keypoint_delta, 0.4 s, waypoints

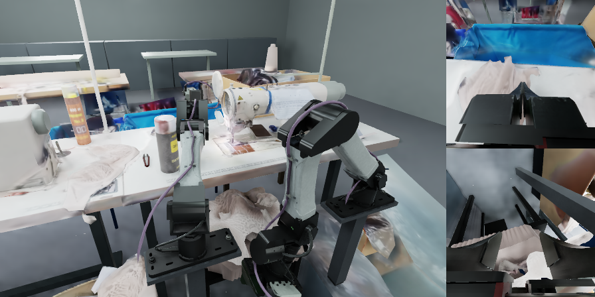R 99 658 455, -30 95 -10, -91 -32 -26, 84. L -170 417 1133, -38 22 90, 92 -2 40, 0. Camera 480, 0 46 89, 100 0 0

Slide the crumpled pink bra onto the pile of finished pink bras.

R500500501505502499497500498 L493534500504503500504502501
